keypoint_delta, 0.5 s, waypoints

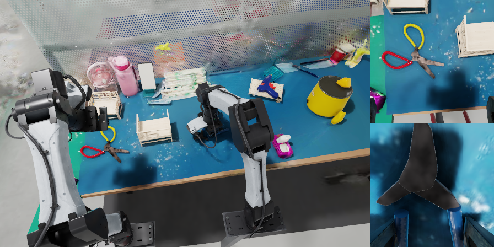R 85 833 529, 0 100 1, -47 0 88, 60. L -304 542 377, -3 87 48, 100 -1 9, 98. Camera 847, -2 83 56, 100 2 0

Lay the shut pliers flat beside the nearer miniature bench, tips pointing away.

R499486503483499535521501461 L500500500
